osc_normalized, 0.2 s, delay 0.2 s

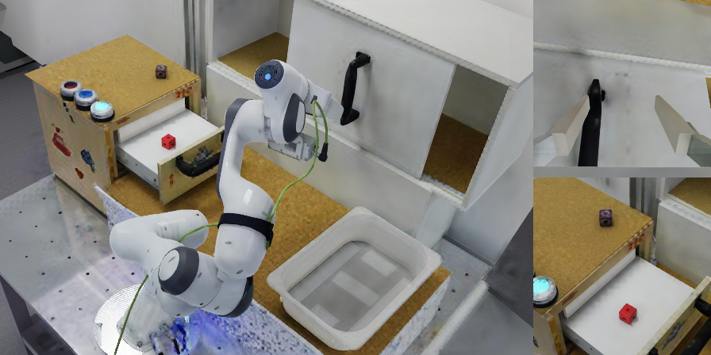R 461 -130 380, 75 7 -66, -14 99 -5, 78. Camera -639 -867 1262, 59 48 -65, 67 -74 6

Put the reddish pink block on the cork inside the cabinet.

[-0.062, 0.158, -0.074, -0.032, 0.031, 0.142, -1.00]
